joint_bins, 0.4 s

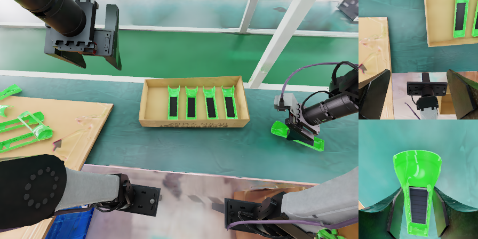R joints -27 107 73 -65 -19 -101, 280 -327 54, 2 35 -94, 95 -29 -9, 41. L joints 12 87 110 -87 5 9, 277 258 312, 44 1 -90, 3 -100 0, 87. Camera 23 28 549, 46 8 -88, 13 -99 -2

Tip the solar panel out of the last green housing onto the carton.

127 136 128 128 127 127 0 128 128 128 128 128 128 255
